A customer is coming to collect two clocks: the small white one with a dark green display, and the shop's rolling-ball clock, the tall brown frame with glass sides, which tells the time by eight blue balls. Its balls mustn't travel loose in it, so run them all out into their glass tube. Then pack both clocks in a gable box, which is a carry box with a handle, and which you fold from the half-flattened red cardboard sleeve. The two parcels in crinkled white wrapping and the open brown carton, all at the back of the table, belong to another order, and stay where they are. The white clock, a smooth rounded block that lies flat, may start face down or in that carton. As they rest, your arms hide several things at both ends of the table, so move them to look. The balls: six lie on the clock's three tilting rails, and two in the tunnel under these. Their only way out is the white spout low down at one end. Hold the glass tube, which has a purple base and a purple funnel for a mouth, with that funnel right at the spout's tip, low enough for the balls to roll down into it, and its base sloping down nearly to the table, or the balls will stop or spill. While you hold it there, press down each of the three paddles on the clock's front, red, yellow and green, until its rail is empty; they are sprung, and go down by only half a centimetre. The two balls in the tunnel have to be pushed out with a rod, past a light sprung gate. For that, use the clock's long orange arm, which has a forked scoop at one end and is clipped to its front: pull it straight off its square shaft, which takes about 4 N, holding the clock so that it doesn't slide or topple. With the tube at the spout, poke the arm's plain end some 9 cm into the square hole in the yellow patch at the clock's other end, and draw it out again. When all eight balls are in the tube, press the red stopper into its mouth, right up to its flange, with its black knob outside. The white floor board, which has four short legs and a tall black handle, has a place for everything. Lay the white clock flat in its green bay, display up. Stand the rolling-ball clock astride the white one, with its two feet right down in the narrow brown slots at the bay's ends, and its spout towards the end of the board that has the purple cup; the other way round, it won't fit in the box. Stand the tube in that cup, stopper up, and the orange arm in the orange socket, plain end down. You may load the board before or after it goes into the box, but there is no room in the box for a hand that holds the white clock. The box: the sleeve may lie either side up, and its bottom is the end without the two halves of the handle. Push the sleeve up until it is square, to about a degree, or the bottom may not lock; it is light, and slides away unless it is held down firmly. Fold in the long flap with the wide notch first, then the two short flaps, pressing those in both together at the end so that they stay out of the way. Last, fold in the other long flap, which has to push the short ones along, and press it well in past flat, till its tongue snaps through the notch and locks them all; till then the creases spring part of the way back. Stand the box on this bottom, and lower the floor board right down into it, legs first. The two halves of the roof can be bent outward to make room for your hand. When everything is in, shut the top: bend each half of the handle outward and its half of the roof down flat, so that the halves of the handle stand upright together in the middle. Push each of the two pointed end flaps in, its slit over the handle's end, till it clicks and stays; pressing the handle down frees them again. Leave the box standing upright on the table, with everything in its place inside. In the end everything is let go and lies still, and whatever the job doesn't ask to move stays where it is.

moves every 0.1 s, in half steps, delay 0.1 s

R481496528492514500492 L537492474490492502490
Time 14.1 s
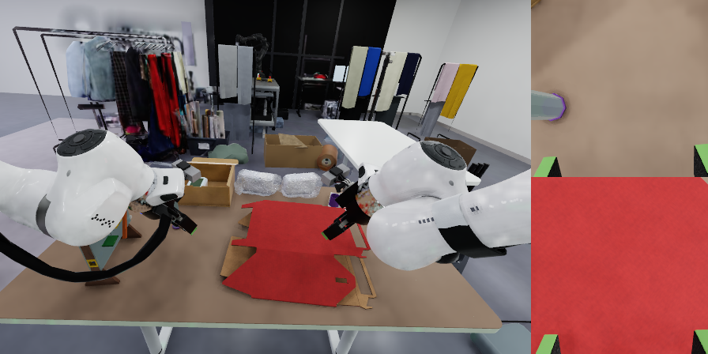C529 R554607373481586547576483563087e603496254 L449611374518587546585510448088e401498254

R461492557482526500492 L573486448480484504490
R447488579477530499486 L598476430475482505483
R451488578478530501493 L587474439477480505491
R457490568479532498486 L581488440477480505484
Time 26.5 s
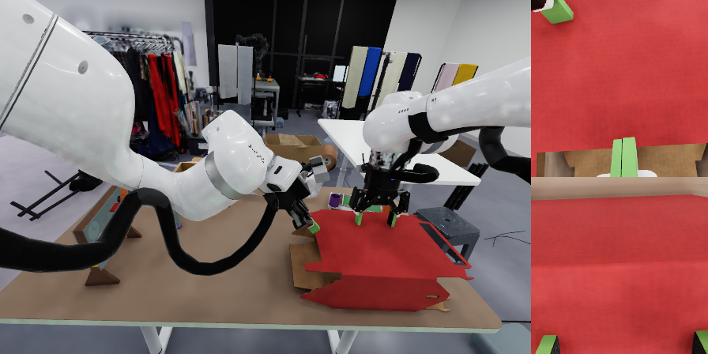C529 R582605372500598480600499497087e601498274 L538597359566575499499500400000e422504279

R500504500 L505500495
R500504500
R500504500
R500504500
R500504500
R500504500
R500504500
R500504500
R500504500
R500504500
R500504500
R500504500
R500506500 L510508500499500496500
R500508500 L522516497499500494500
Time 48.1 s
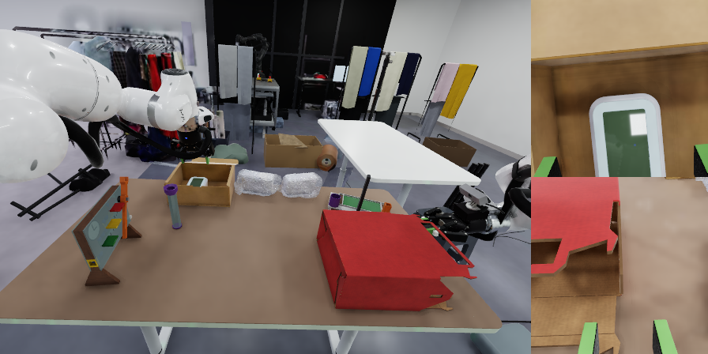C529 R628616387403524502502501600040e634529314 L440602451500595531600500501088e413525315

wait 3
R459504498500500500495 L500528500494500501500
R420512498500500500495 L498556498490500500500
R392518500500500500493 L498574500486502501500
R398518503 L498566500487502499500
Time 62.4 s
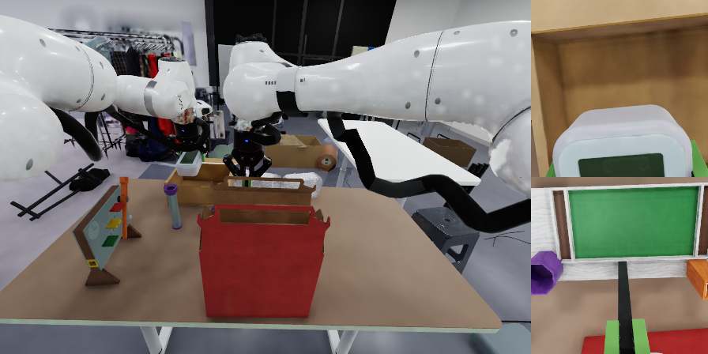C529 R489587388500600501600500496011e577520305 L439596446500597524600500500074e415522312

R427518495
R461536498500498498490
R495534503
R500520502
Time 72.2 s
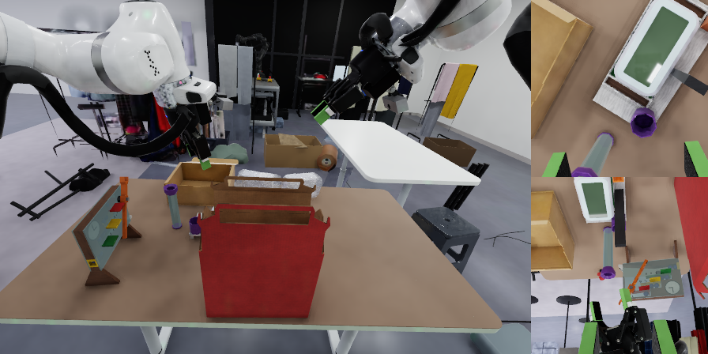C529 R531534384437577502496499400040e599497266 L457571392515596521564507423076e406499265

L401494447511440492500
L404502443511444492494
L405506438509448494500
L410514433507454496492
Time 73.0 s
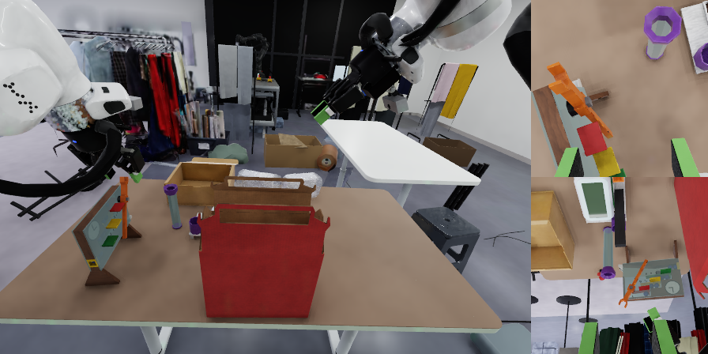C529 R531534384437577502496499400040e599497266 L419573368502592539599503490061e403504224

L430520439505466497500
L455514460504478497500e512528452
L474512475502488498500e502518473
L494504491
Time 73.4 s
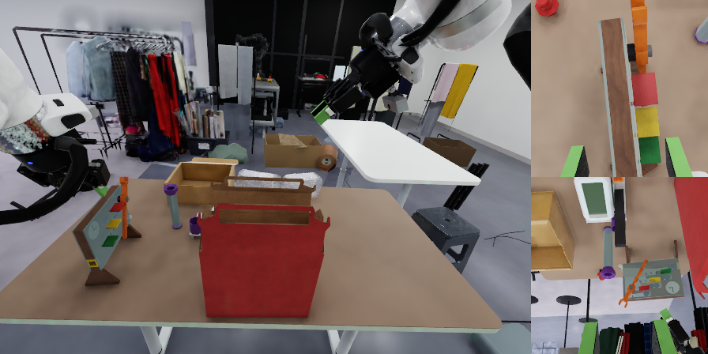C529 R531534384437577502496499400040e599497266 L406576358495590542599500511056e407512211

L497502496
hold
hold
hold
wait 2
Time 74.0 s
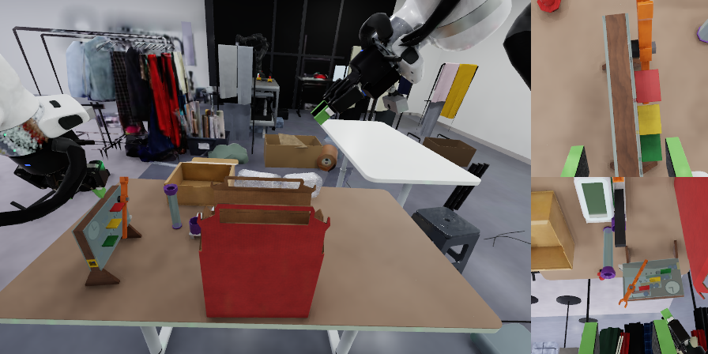C529 R531534384437577502496499400040e599497266 L406577358495590542599500512056e407512210

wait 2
L498530509500500500492
L495558517500500500492
L495572526500502500488
L495560526500502502494
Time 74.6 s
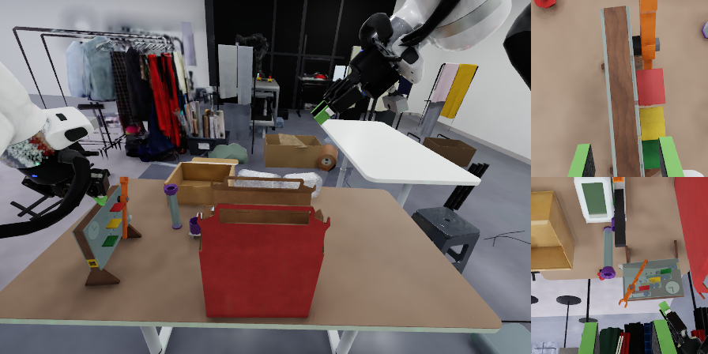C529 R531534384437577502496499400040e599497266 L405584359495591542599500512048e407510213

L496540521500500502490
L496534519500500500495
L499518513502500500460
L499506506502500500464
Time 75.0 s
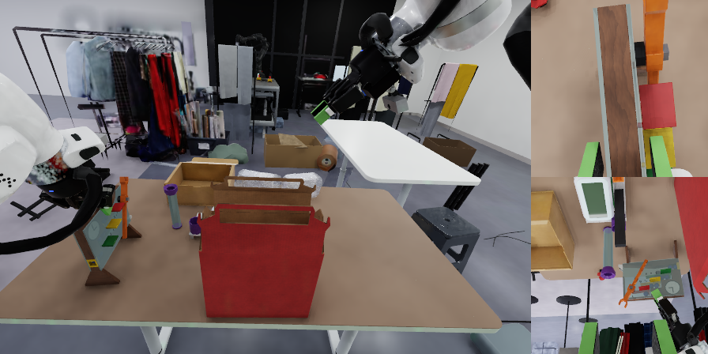C529 R531534384437577502496499400040e599497266 L405593363495591542599500512035e407506220

L500498500500500500467
L500500500500500500475
L500500500500500500475
L500498500500500500475
L500482500
L500466500
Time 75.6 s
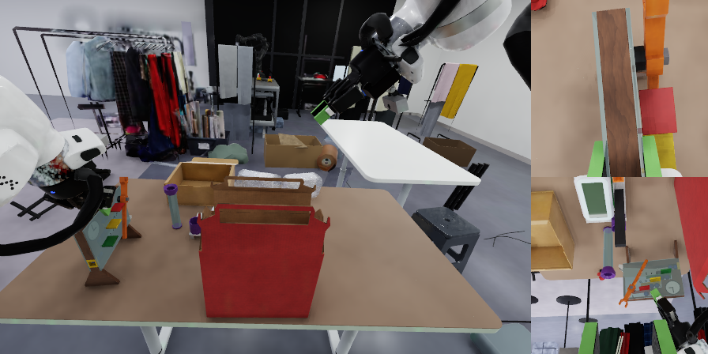C529 R531534384437577502496499400040e599497266 L405593363495590543599500511026e407506220

L507438505500508500490
L515420511500518500490
L523414512500526498490
L527412513500528498490
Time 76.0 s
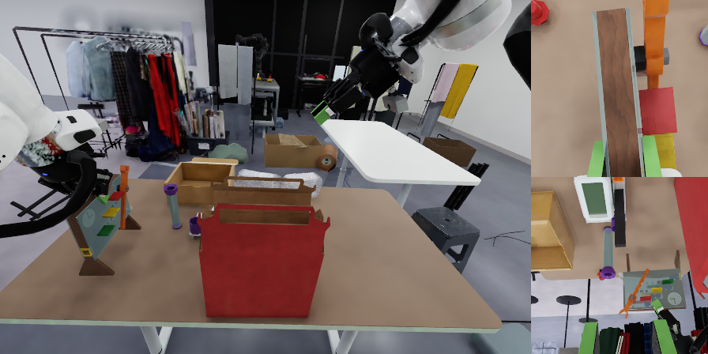C529 R531534384437577502496499400040e599497266 L406582364497591542600501503026e405507218

L529414512502532498490
L530416514500534498490
L534426515499538496490
L535432519500540498490
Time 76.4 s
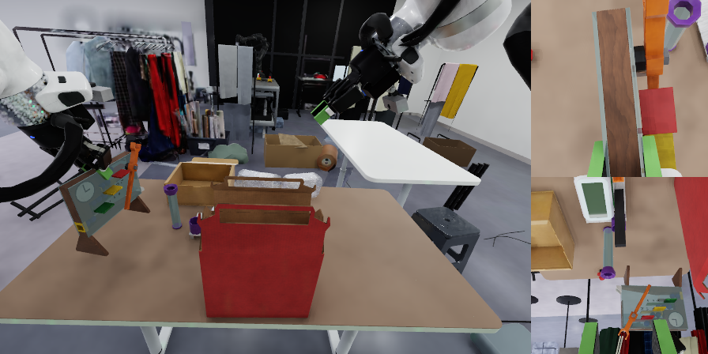C529 R531534384437577502496499400040e599497266 L412566365507591542598501480026e399507218

L541440520502544498490
L541444520500548498490
L543448520499550496490
L544448523499548496490
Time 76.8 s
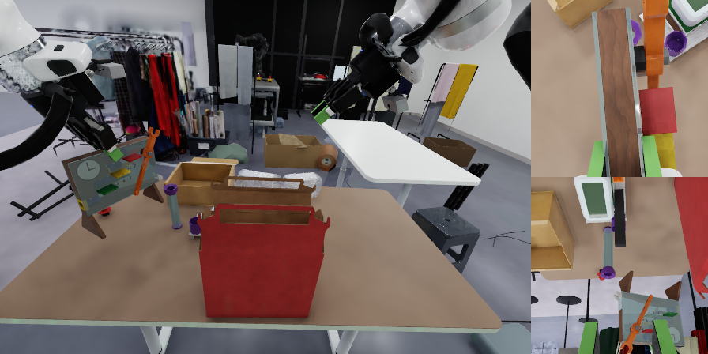C529 R531534384437577502496499400040e599497266 L420555368521591537586501449026e392505225

R455494491 L543456522500548498490
R412488480 L543464520500550498490
R380482474 L541472520500550498490
R391484478 L541476520500548498490
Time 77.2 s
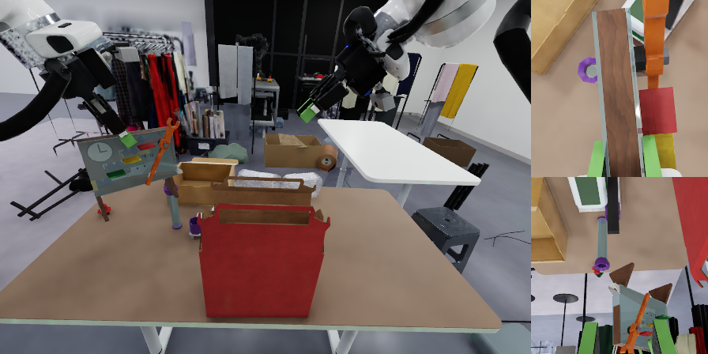C529 R519532380437577501497499400040e597497266 L429549371532591527562501422026e389502236

R398486483 L543482520500548498490
R396486481 L543484522501548496490
R391486478 L541488522499548496490
R393484480 L541488520500548498490
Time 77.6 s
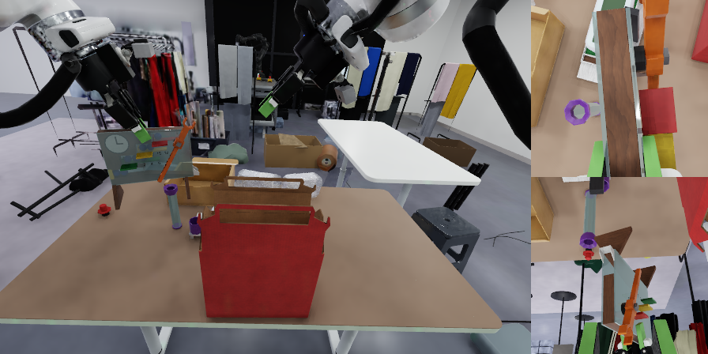C529 R497529375437577501497499400040e595498269 L437547375540591514531500405026e390499248

R405486483 L541486518500544498490
R413488486 L537486519500540498490
R445490491 L523488512500528498490
R466494495 L512490510500516498490
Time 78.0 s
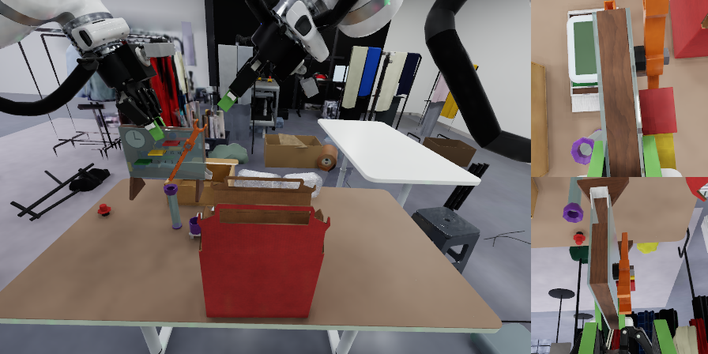C529 R478526371437577501497499400040e592500276 L444547377542591500501500400026e394498259

R492498502 L505490505502506498490
R496498501 L502492502
L504492501
L504492501
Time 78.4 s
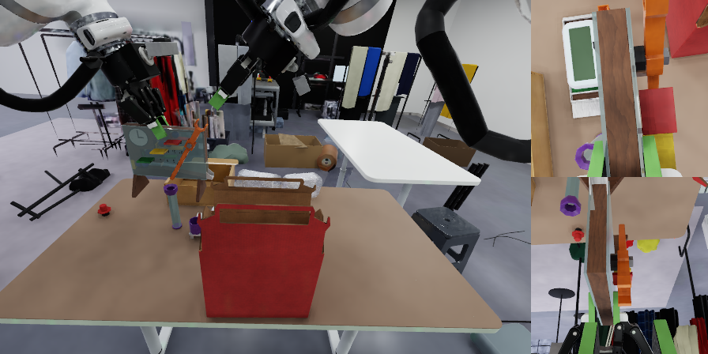C529 R476526371437577502497499400040e591500277 L445546378542591498497500400026e395498262

L502492502
L502492502
L502492502
L502492502
L502494502
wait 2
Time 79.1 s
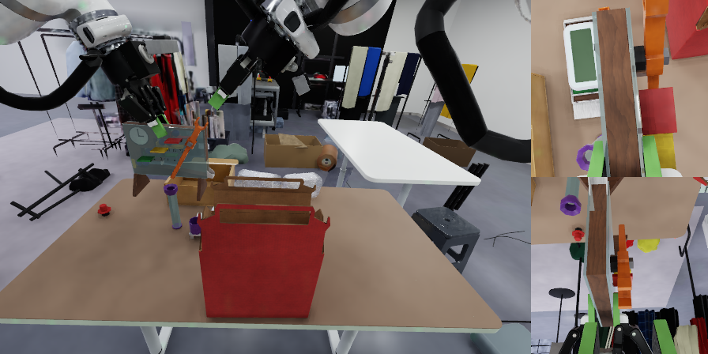C529 R476526371437577502496499400040e591500278 L445546378542591499497500400026e395498262

hold
R484524499500500502490
R467548499501500504490
R459558498501498504488
R465546501
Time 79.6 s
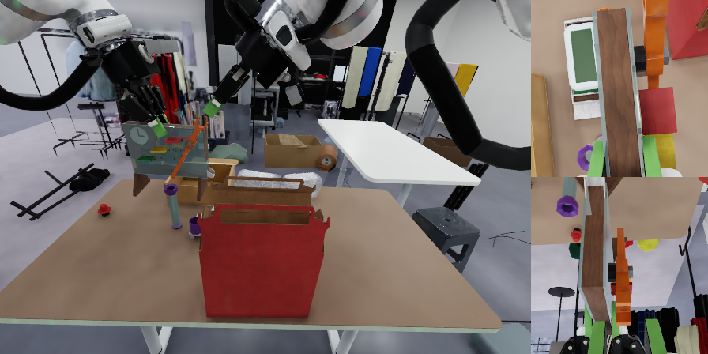C529 R471532371436577502497499400029e590501278 L445545378542591499497500400026e395498262

R476528501500500500495
R478524501
R487514499500500500474
R498504500500500500476
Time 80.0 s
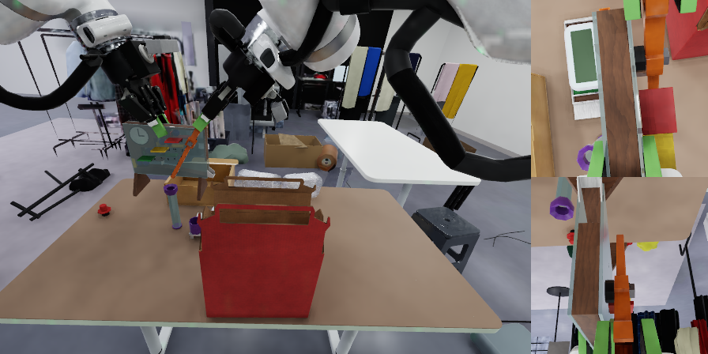C529 R466538371435576502497499400023e589502281 L445545378542591499497500400026e395498262

R504498501500500500478
R502498498500500500488
R502500498500500500488
R502500498500500500488
R500500492
R501500484
R501500475
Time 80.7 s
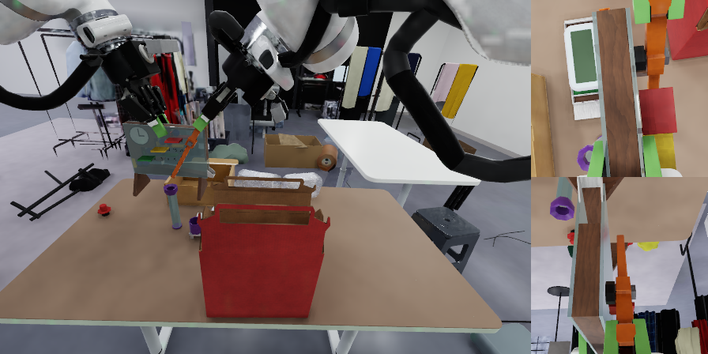C529 R466538371435576502497500400012e589502281 L445545378543591498496500400026e396498262

R500500471
R499500467
R500502461
R517482464
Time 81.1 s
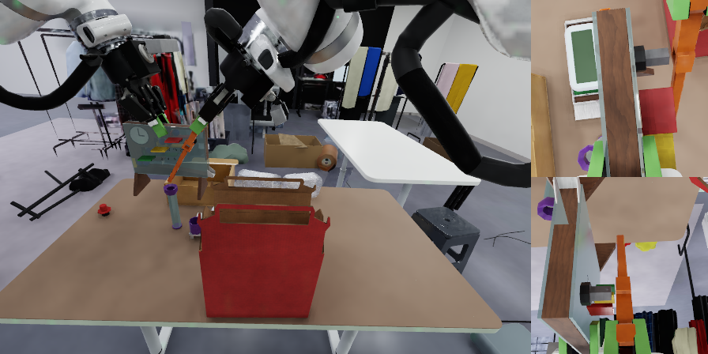C529 R466538365436576502497499400012e589500276 L445545378543590499497500400026e395498262

R535462474
R554442485 L505500503500474500490
R558442486 L508498509500448500490
R572464513515484505490 L512498508504440499490
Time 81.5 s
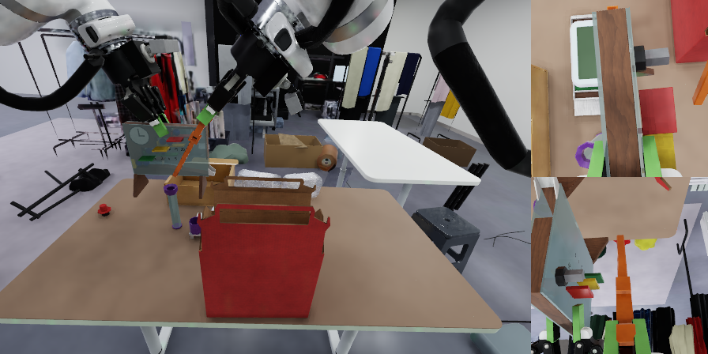C529 R473530360435576502496500400012e591498267 L446545380542590503510499400026e395498261

R590486538534468507490 L511500502502442500490
R602504556539464510490 L508502509502440500490
R596500549539464508490 L510500510502440500490
R591496544539464510490 L512498508502440500490
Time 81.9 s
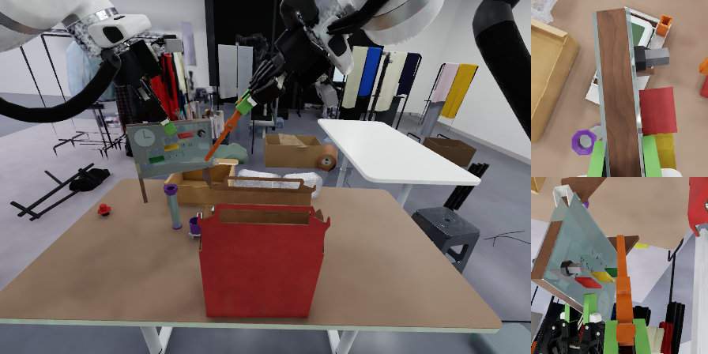C529 R491527369431573506516523404012e595497262 L448545381538590522552499414026e393499251

R593500546539466510490 L510498510502440502490
R593512546539464510490 L515500513502440502490
R591520542541464510490 L519500514502440502490
R586530539541464510490 L524500517502440502490
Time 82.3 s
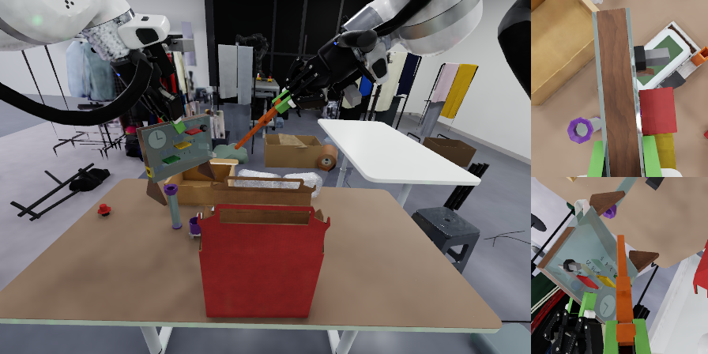C529 R510528379426566508537551423012e598496261 L451545384525590536583499445026e396499247

R584540542541464512490 L527498521500440502490
R582548540541464512490 L534500526500442502490
R582552540541464512490 L534498526501442504490
R579556536541464510490 L538498525501440504490
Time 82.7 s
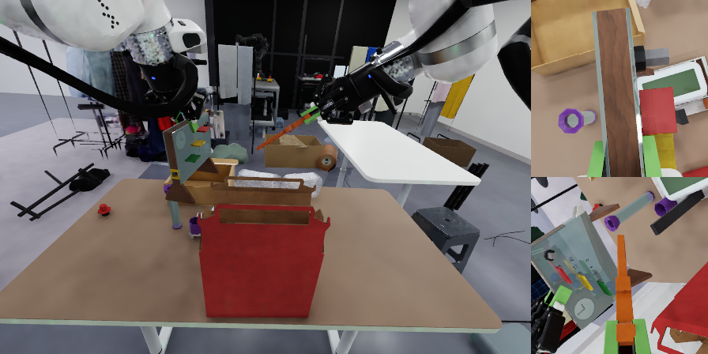C529 R528537388419559507550573454012e601497265 L458545388507590543599499485026e403498251

R575556535543464509490 L538496525500438502490
R566560531547466511490 L538496527500440502490
R557562527550468512490 L538496527501440504490
R545570519553470511490 L538500525501442504490
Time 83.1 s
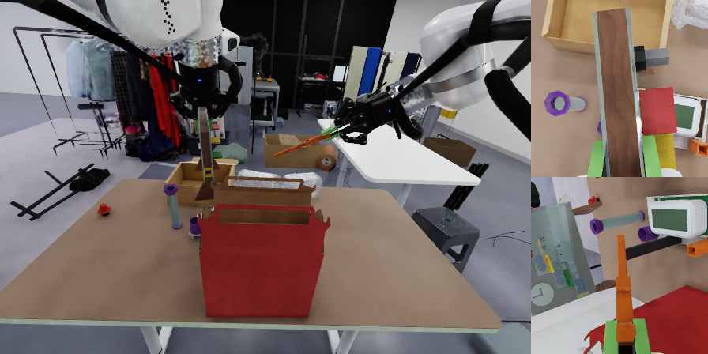C529 R543550396415552504552585494012e603498274 L466546392488590542595499530026e410499263

R538574515555472511490 L538504527500442502490
R526580509560474514490 L530516526498444502490
R517582505564474515490 L526524525498446502490
R513588503566476515490 L523534522500448502490
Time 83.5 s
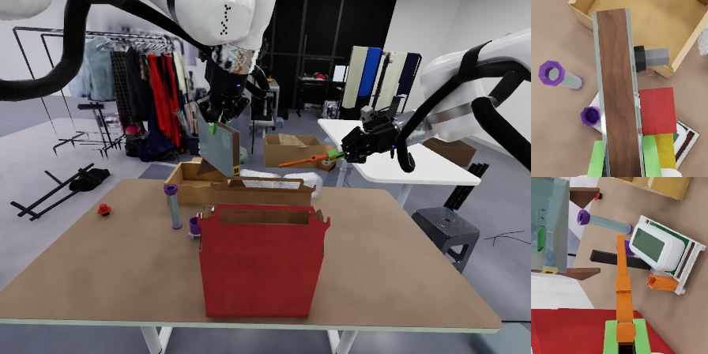C529 R550566398410543506541582540012e605500281 L473549397471590532574500567026e417504282

R511588502566478513490 L521540522500450502490
R511586502564478515490 L516544517498450502490
R511586502564476515490 L513546516498450502490
R513586503567476517490 L508546509500450502490
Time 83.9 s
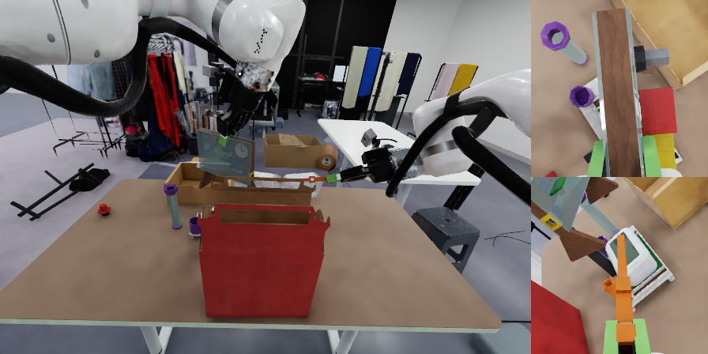C529 R552585398405531507524555580012e607504290 L477559400461590519544500590026e427515298

R513586503566476515490 L505544503500450502490
R511576502560480514490 L504544499500456502490
R509568504554482513490 L504546497498460500490
R507542505537488509490 L503546493500472500490
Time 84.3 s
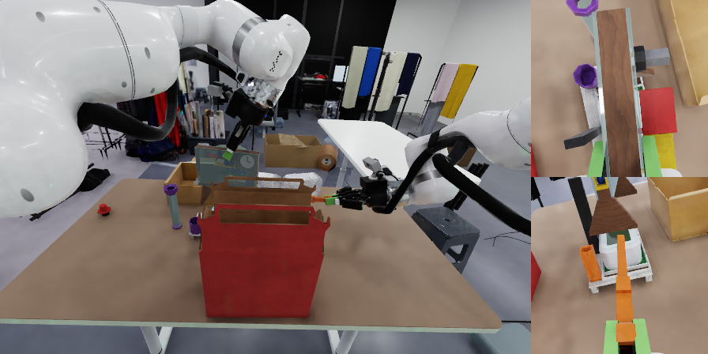C529 R554603398402520502505514599012e611512304 L478569401456590505511500599026e435526308

R505524503521492504490 L500542492498484500490
R500500502510496500490 L499522494
R500494500 L495504497
L496494499
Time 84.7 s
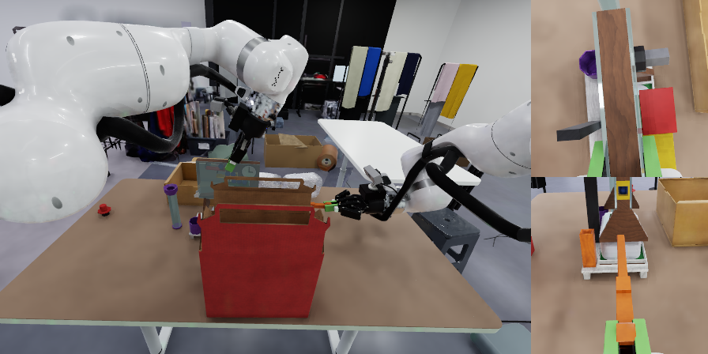C529 R554608398401517500500500600012e612517309 L479577400456590499500501600026e437530310

L496496499
hold
hold
hold
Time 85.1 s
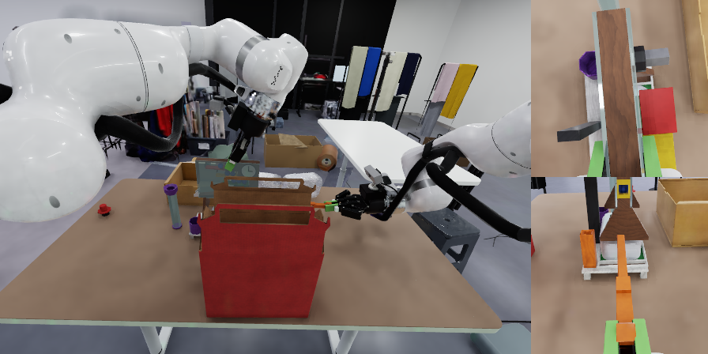C529 R555608398401517500500500600012e612517309 L478576400456590499500501600026e437529310

hold
hold
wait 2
L499514494
L498528492500502498490
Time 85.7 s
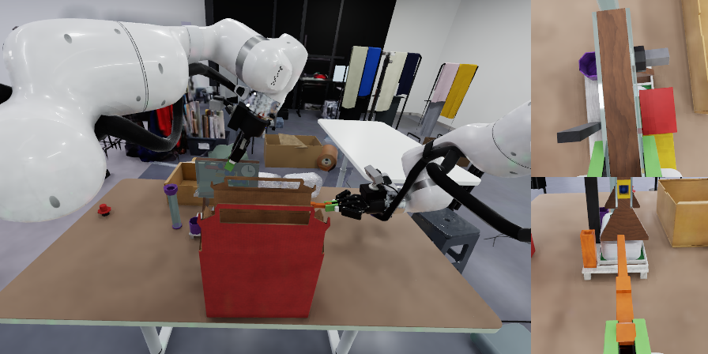C529 R555607398401517500500500600012e612517309 L478576400455590499500501600026e436529310

L501536494
L500532498
L500530498
L504530499
